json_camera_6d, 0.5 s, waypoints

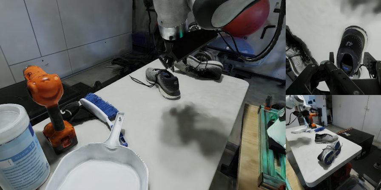R 142 -118 678, 26 51 82, -84 53 -7, 56. Camera 451, 3 -84 -54
{"arm": {"position": [0.142, -0.118, 0.678], "rotation": [0.473, 0.678, -0.562, -0.843, 0.534, -0.066], "gripper": 0.056}}

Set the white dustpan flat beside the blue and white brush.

{"arm": {"position": [-0.032, 0.004, 0.563], "rotation": [-0.002, 0.604, -0.797, -0.998, 0.053, 0.043], "gripper": 0.056}}
